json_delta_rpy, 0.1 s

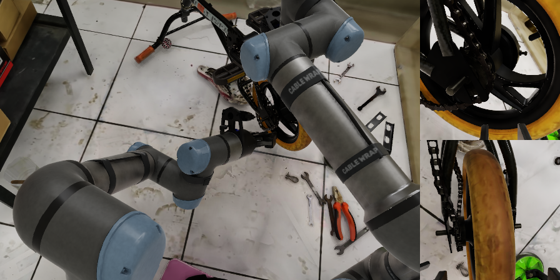R 555 -255 323, 3 -18 -98, 47 -86 17, 87. L 451 -211 188, 46 -73 -51, -44 -68 58, 28. Camera -20 0 1056, 47 -4 -88, -2 -100 3

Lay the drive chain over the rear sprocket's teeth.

{"right": {"position": {"x": -0.3, "y": -0.2, "z": 0.7}}, "left": {"position": {"x": -0.2, "y": 0.2, "z": 0.3}}}
